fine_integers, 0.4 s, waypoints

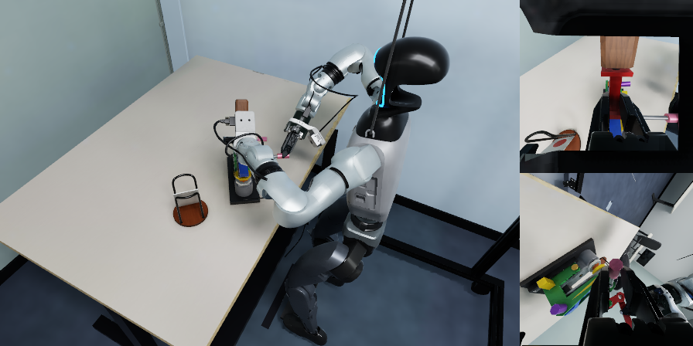R 223 41 142, 4 79 -61, -45 55 70, 16. L 327 104 205, 59 -67 -46, -78 -62 -10, 14. Camera -94 711 843, 35 -59 -73, -86 -52 1
22344,4074,14231,-5822,25568,12520,1602,32749,10424,20531,21304,-11063,13667,1390

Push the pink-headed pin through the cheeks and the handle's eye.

22364,4108,14283,-5854,25543,12541,0,32676,10509,19659,21332,-11057,13672,0
